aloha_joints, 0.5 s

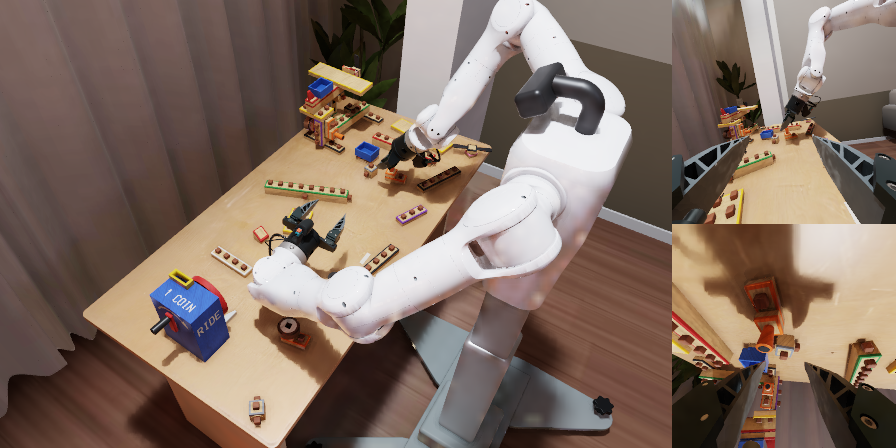R joints 24 -50 -73 -107 -46 16 29, 484 -276 76, 63 -5 -77, 0 100 -6, 48. L joints 42 -53 -13 -50 -74 -42 -74, 454 62 153, 5 -100 8, -98 -6 -17, 77. Camera -79 816 1036, 39 -58 -71, -83 -56 0
[0.739, -0.920, -0.220, -0.872, -1.299, -0.732, -1.290, 0.95, 0.419, -0.879, -1.279, -1.875, -0.808, 0.283, 0.501, 0.59]

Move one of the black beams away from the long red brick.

[0.739, -0.920, -0.220, -0.872, -1.299, -0.732, -1.290, 0.95, 0.704, -0.944, -1.482, -1.912, -1.033, -0.212, 0.218, 0.61]
